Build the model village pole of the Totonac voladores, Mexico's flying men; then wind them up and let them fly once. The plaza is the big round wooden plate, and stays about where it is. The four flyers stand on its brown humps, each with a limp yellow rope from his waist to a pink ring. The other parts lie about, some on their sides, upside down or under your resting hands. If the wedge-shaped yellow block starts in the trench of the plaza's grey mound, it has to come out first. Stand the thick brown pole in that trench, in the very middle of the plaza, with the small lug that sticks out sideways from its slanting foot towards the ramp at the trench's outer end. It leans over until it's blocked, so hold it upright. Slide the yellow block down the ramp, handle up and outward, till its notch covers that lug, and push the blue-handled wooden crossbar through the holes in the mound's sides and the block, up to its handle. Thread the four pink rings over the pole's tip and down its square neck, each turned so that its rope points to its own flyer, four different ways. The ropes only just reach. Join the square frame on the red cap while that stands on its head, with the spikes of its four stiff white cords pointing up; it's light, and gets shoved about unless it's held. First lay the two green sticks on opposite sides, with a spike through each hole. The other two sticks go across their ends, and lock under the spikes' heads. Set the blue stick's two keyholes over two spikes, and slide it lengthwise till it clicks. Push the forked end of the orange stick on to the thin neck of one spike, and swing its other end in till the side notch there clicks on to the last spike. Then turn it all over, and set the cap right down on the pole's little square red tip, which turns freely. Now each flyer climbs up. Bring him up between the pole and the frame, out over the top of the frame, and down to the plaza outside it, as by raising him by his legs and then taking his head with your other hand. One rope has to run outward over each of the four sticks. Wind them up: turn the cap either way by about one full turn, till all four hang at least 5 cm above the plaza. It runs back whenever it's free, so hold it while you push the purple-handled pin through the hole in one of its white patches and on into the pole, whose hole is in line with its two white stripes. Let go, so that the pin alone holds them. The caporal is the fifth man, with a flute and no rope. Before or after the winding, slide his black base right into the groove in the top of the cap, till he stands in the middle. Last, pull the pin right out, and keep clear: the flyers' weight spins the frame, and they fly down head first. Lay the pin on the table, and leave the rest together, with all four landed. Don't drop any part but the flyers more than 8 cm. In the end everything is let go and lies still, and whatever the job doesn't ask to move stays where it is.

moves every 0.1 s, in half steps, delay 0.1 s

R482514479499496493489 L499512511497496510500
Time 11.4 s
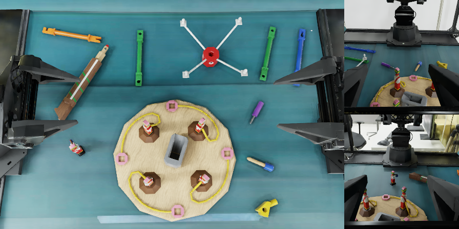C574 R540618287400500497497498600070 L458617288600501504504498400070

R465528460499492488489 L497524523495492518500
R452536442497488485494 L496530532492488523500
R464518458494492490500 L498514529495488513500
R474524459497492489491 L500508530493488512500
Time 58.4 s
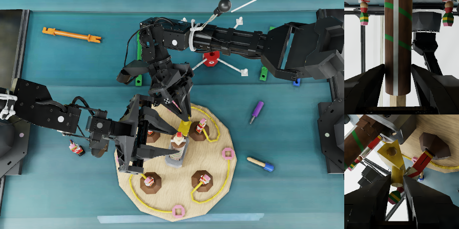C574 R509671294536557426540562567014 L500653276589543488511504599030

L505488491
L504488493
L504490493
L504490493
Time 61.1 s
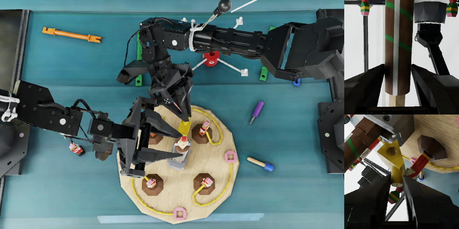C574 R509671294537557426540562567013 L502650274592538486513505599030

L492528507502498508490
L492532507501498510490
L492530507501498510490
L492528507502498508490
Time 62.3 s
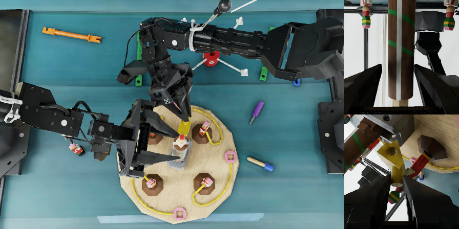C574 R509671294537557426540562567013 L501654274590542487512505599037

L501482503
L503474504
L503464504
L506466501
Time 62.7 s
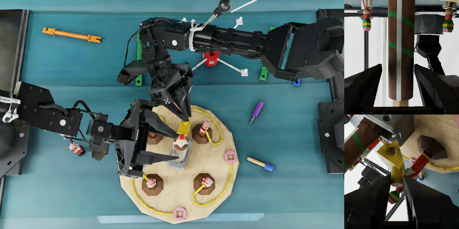C574 R509671294537557426540562567013 L500654275589544487512504599037

L508468502
L510474503
L508476502
L508476502
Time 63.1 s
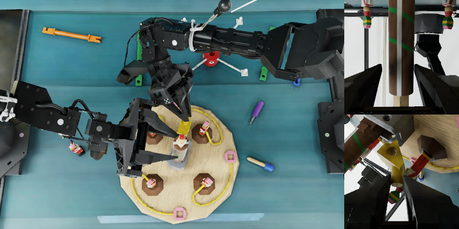C574 R509671294537557426540562567013 L500653275589544487512504599037

L510476503
L507482504
L504490505
L502494501
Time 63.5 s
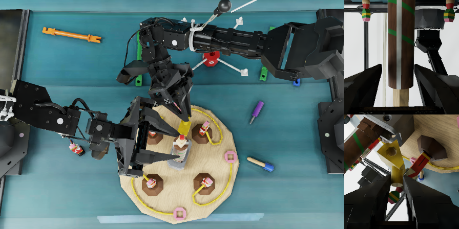C574 R509671294537557426540562567013 L501651275590542487512504599037

hold
hold
hold
hold
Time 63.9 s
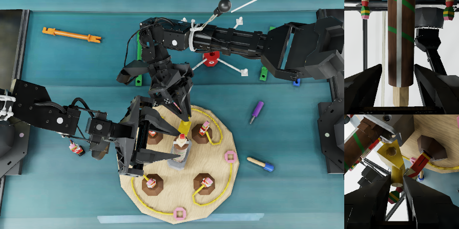C574 R509671294537557426540562567013 L501650275590542487512505599037

R501502494 L501498498
R502502488498498504490 L504498497
R503504486 L503498495
R505500482 L504498493
R506498481498496504490 L504498493
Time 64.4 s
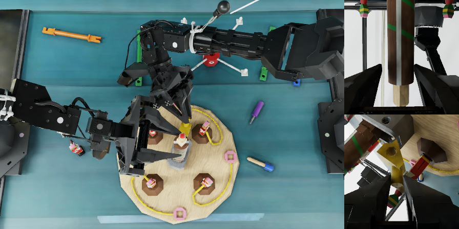C574 R509672293536557426539563567013 L501650275590541488511505599037

R505498482497496505490 L505498491
R502496488 L503502490
R500496491 L500504491
R500494496 L499504490
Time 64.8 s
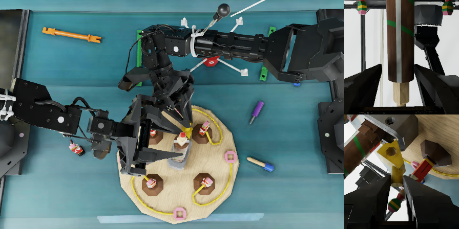C574 R509673291536557426537564567013 L502649275590541488511505599037

R501494498 L499504490
R501494498 L499504490
R501496498 L500506491
L500506496
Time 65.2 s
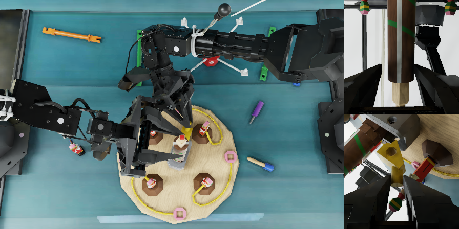C574 R509672290536557426537564567013 L502649274590541488511505599037

L500506500
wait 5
R497506496
R497510494
R497510494
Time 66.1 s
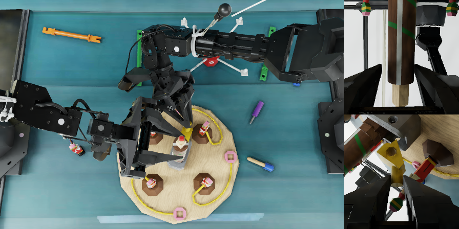C574 R509672290536557426536564567013 L502649274590541487512504599037

R497514494
R497518494
R498518492
R498522492
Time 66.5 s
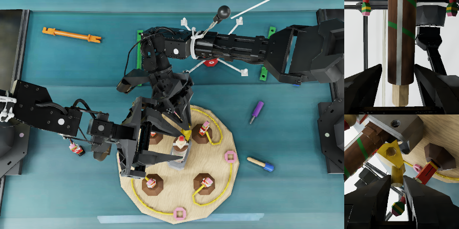C574 R509673289536558426536565568013 L502649274590541487512505599037

R498526492
R499528493
R500532491497500494490
R499536488498500492490
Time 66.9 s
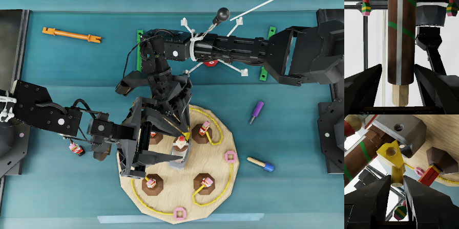C574 R508673288535558426535565567013 L502649274590541487512505599037

R500536487499500493490
R500500500500500500490
R500500500
R501504498
hold
R503504499503502495490
R506504497507502492490
R508508498507502492490
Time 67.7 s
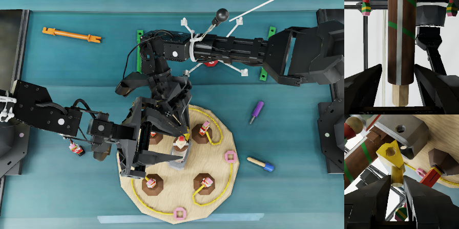C574 R508673287535557426535566567013 L502649274590541487512505599037

R510510499504502493490
R506514501
R505516503
R504520502
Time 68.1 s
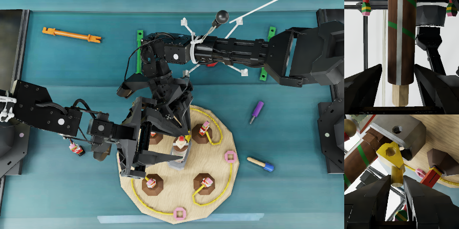C574 R508674287535558426537564568013 L502649274590541487512505599037

R504522502
R504520502
R501524498
R499526493
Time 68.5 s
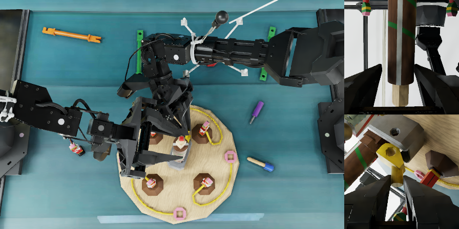C574 R508675287535558427537563568013 L502649274590541487512505599037

R500526491
R499528490
R499528490
R498528492
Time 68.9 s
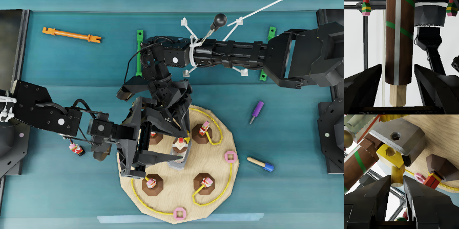C574 R508676286535559427537563568013 L502649274590541487512505599037

R499526493
R499526493
R499526490
R499526493
R499526490
R499526493
R499526490
R499526493
R500524496
R503522499
R503522504
R505520507
R505520507
R503520506
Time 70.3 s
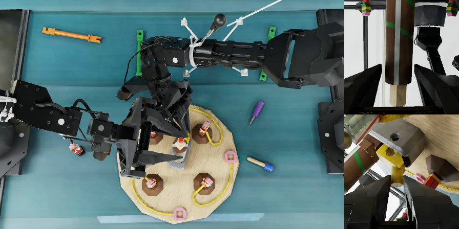C574 R508676286535559427537563568013 L502649274590541487512505599037

R504522502
R500524500
R499526497
R498526495
R499528490
R498530487
R498530487
R498530487
R498530487
R499530490
R498530487
R498530487
R498530487
R498530487
R500516496499500497490
R501502503500500500490
R501504503500500500515
R501506503501500498515
R502506501501500498511
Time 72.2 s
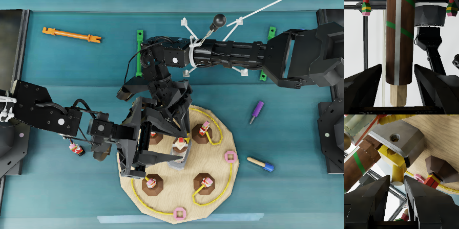C574 R508677286535558427537564568021 L502649274590541487512505599037

R502506501
R502506501
R502504501
R502504501
hold
R502504501
R498494508
R492486514
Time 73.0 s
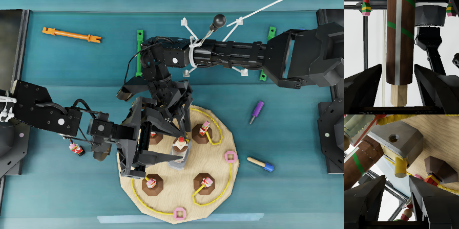C574 R508677286535559427537563568027 L502649274590541487512505599037

R489480521
R486480526
R489492521
R491498516
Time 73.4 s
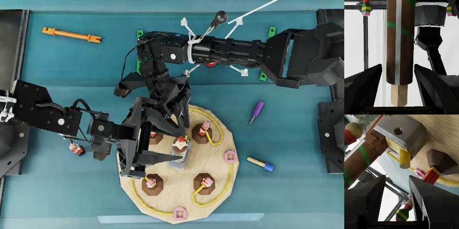C574 R507673288536559428536563569027 L502649274590541487512504599037

R493502508
R495506504
R495506504
R495506504
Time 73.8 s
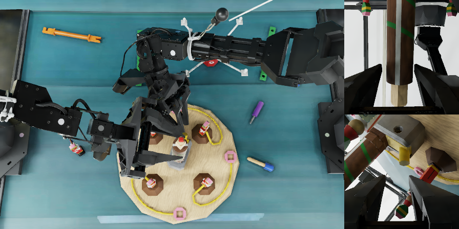C574 R506673289535559427536563569027 L502649274590541487512504599037

R498504504
R498502504
R498502504
hold
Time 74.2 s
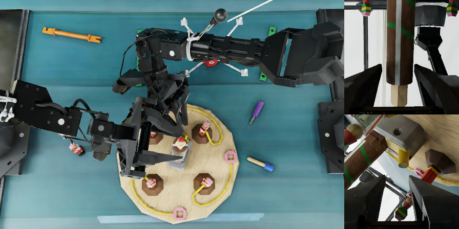C574 R506673289535559427536563568027 L502649274590541487512504599037

hold
hold
hold
L501498498500500500519
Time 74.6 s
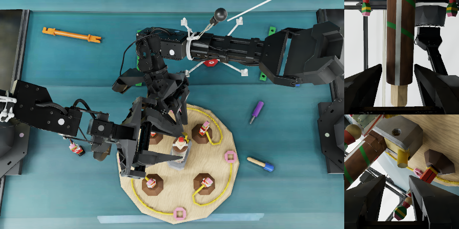C574 R506673289535559427537563568027 L502649274590541487512504599037

L501498498500500500519
L500498500500500500511
hold
hold
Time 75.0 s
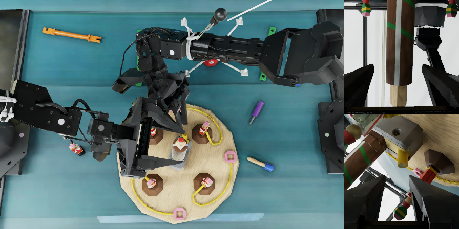C574 R506673289535559427537563568027 L502650274590542487512505599055

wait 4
R497478514496508503500 L474486502
R493456526494514506500 L447474505
R494450533496514507500 L440472506
R498446529495522513500 L445472484493500508500
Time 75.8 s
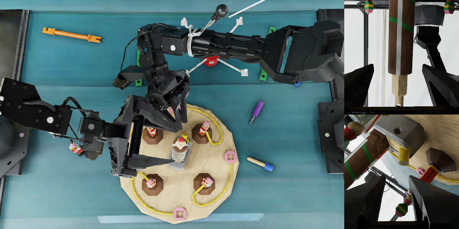C574 R505671291532557424540565565027 L497647274590541487512505599055

R504444518494528519500 L448476458486502517500
R504454509495524518500 L460482456489504517500
R505460507496526516500 L470484443486504517500
R508460507495528518500 L475482437480502524500
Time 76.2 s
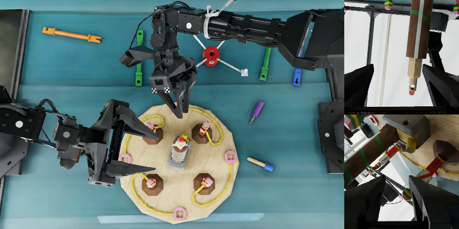C574 R505665295515556419545569556027 L488643269586548485510513599055

R506462506498524517500 L483478443482502520500
R509460509498528520500 L485476435479498523495
R509456512498534521500 L484478428479494527495
R511452513500538525500 L496498436485492533500
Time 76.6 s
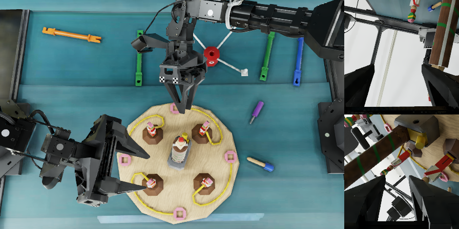C574 R506660296496555416548575546027 L484641259579558480505526596053

R512452516503540524500 L510520453490488535500
R510454515503540524500 L523536474493482537500
R511456513505540523500 L527544480496482537500
R511456513507540524500 L527546480496482537500
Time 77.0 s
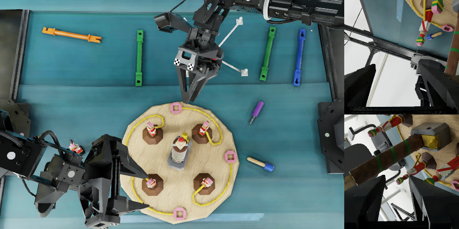C574 R507653299468553421548581535027 L485645251566573482490532594051

R513458514508540523500 L527546480496480537500
R514458517510538524500 L528548481496478537500
R514462517511538522500 L528548479496478537500
R514460517513538523500 L529546477497478535495
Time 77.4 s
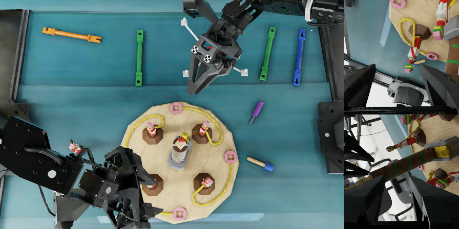C574 R509646301444551435544585528027 L489654249549586488470530591051

R514462517513538523500 L529546477499478536495
R516464518514538521500 L528548479500476534500
R515464519514538521500 L528548479500476534500
R516464520514540521500 L528546479500474534500
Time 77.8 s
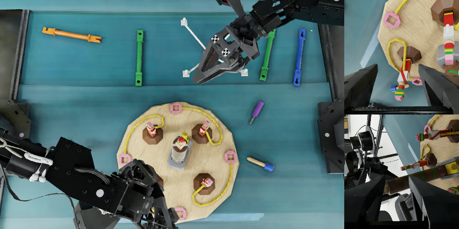C574 R510638304423545455538589525027 L494663246530595494451521584047

R517464518515538519500 L526546478501474532500
R516464516515538519505 L528548479501474532500
R516464513514536517505 L529550477501474532500
R517464518512538516500 L523554483501480523500
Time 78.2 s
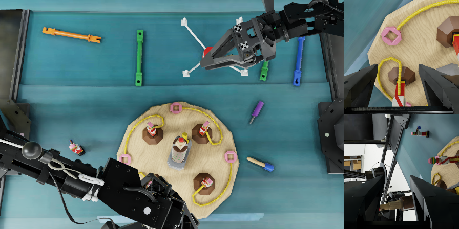C574 R512629309409536479531592524030 L499673242510599499434508575047

R517460518512538516500 L516556488499488515500
R528490490510530507500 L509532491499494506500
R539516457506522501500 L506506497
R535530453503514495500 L507488499
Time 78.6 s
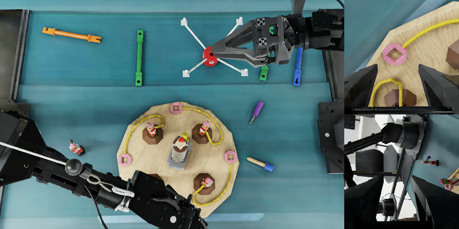C574 R516621310404527502527594522031 L501683240501600501428500569047

R530540448502506492500 L505488498
R530552444501502489500 L505488498
R534560437502500488500 L505488498
R524548452504498488500 L503492499
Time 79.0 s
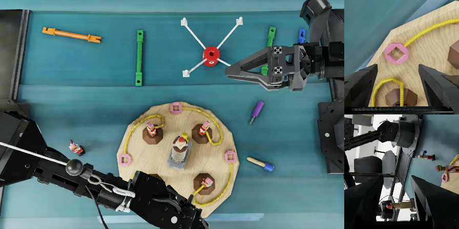C574 R523625301404528507529593521031 L501683240501600500428500569047

R524550452504496488500 L500494500
R529554447506496489500 L502494501
R533560434507492488500 L502494501
R521548448509492491500 L502494501
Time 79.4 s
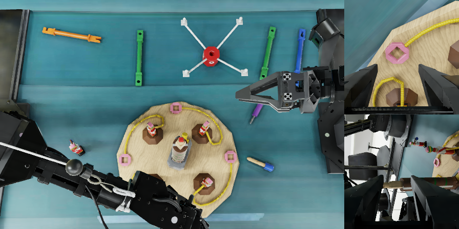C574 R528631291406532506533593519031 L501682240501600500428500569047

R522548451515490490500 L502494501
R529552447516490488500 L502494501
R533556434514486487500 L502496501
R524548452511490488500 L502496501
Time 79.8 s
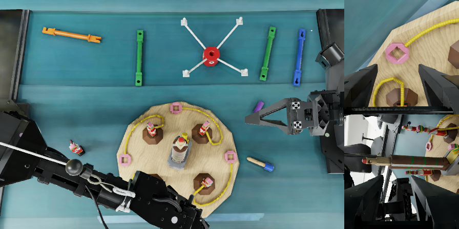C574 R533636282406535502535591523031 L501682240501600500428500569047

R526548453514490487500 L502496501
R529552450518488484500 L502496501
R536556433518482483500
R527548451517486486500
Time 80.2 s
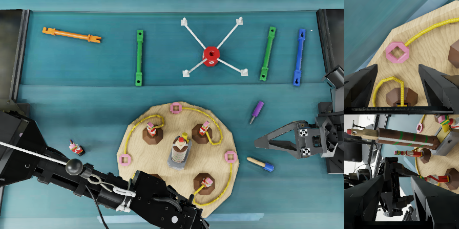C574 R538642272408540498538588528031 L502682240501600500428501569047

R527548453521488486500
R529554450526488482500
R537558436528482481500
R525544454524486486500
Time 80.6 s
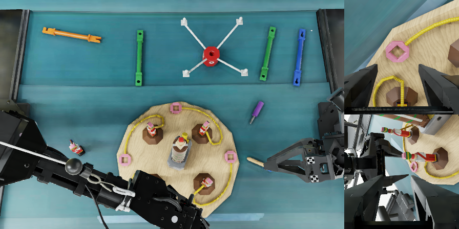C574 R544648263412547494542583536031 L502682240501600500428501569047

R522538460526490489500
R519536460529490488500
R523534453531488489500
R519530460527490492500
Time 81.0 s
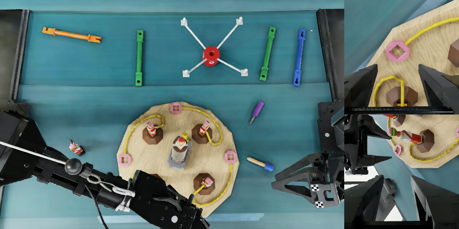C574 R549654256416554495546575548031 L502682240501600500428501569047

R509520475520492497500
R509518484520492497500
R508520489520494497500
R509520487522492496500
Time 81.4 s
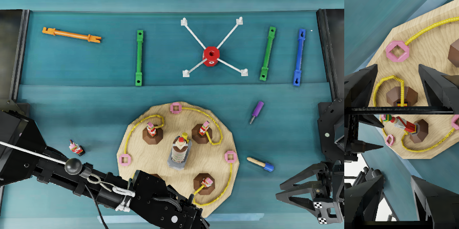C574 R552657252418558497547569555031 L502682240501600500428501569047

R508520489522492498500
R507520490522494498500
R507518490520494497500
R507518490519492499500
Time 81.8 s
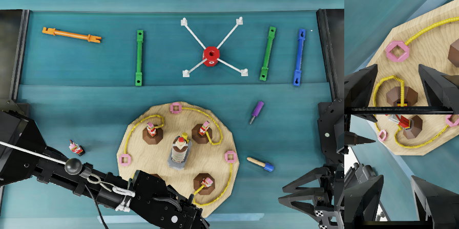C574 R554660250420560500548564560031 L502682240501600500428501569047

R507514492516492500500
R504510493513494500500
R499508497513496500500
R498506499511496501500
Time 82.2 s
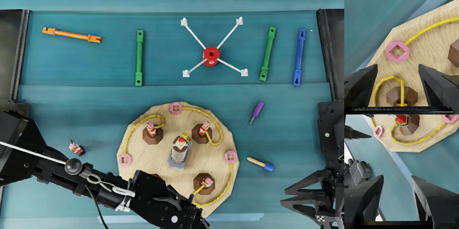C574 R555661249421561501548561563031 L502682240501600500428501569047

R496506498511496501500
R498506499511494501500
R499504497508496502500
hold
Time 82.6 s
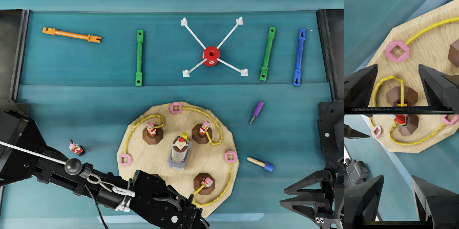C574 R555662249421561502547559566031 L502682240501600500428501569047

hold
R514522508515496497500
R526540514531492494500
R539556528541490491500
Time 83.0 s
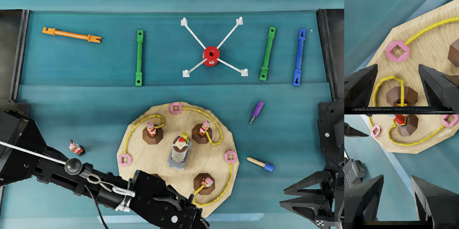C574 R556663249421561504546555570031 L502682240501600500428501569047

R543562539546492491500
R543564546547492489500
R542562548547494489500
R528542536531496494500
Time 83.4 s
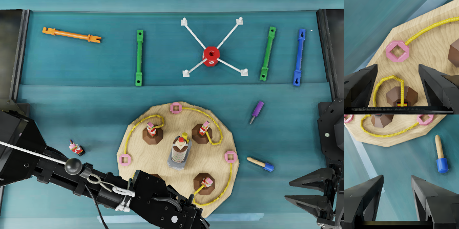C574 R563673254423563515543532584031 L502682240501600500428501569047

R524538536528498495500
R524538536526498494500
R524536536526498494500
R518528530520498497500
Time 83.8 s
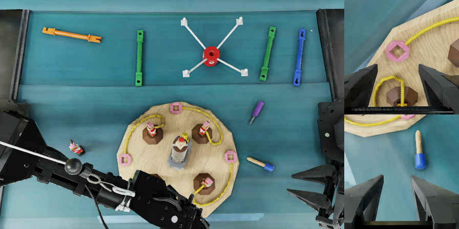C574 R567680259425562523540516590031 L502682240501600500428501569047

R507524529514500499500
R501522528510502499500
R497520526508502498500
R496518528507504499500
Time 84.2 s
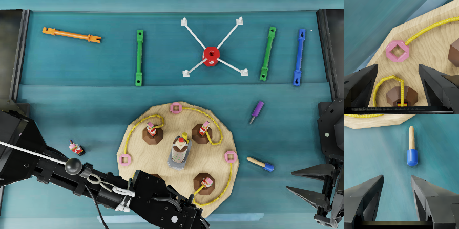C574 R568684260425561526538508592031 L502682240501600500428501569047

R496518528507504499500
R496516528507504499500
R496516528505504498500
R498512524
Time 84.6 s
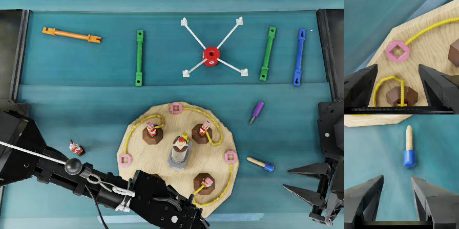C574 R567686262425560527537505593031 L502682240501600500428501569047

R502506522
R503504520
R503502520
R503502520
R503502520
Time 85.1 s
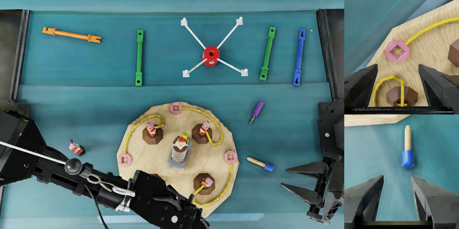C574 R566687263425560528537504593031 L502682240501600500428501569047

R503502515
R501500510
R502500505
hold
